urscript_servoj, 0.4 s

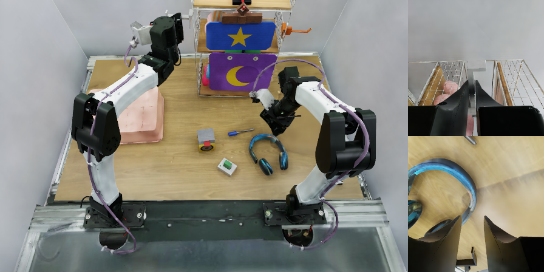R joints 4 94 66 -54 -12 -48, 291 -276 81, 11 22 -97, 80 -60 -4, 31. L joints -29 114 99 14 -35 -89, 576 77 351, 99 12 -2, 2 -2 100, 7. Camera -167 -19 861, 49 2 -87, -1 -100 -2
servoj([0.0663, 1.6384, 1.1470, -0.9442, -0.2073, -0.8432]) # right
rq_move(159) # right
servoj([-0.5057, 1.9941, 1.7235, 0.2510, -0.6102, -1.5588]) # left
rq_move(234) # left

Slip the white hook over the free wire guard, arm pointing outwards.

rq_move(160) # right
servoj([-0.5084, 1.9908, 1.7250, 0.2515, -0.6198, -1.5622]) # left
rq_move(255) # left
